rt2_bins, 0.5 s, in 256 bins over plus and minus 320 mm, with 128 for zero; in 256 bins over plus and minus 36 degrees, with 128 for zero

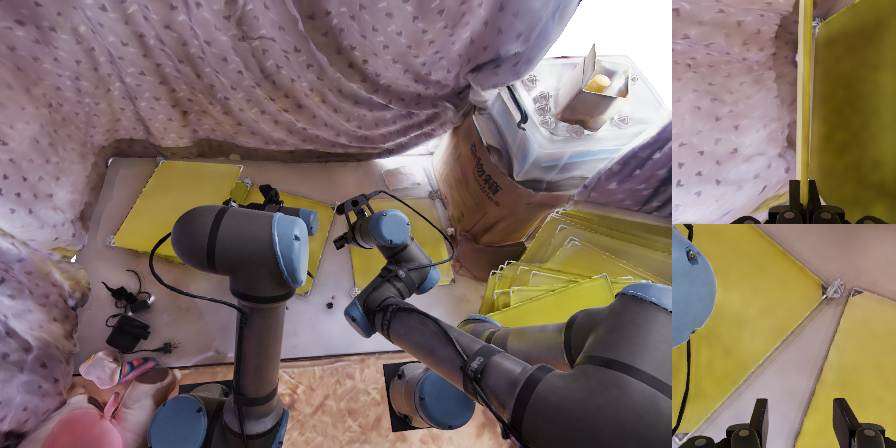R 428 -125 217, 36 16 -92, 40 -92 0, 46. L 562 265 171, 34 91 -25, -9 -24 -97, 5. Camera 64 -7 1098, 41 -8 -91, -9 -99 5

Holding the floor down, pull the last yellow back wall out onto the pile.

0 128 128 128 128 128 128 121 133 133 120 128 128 128 200
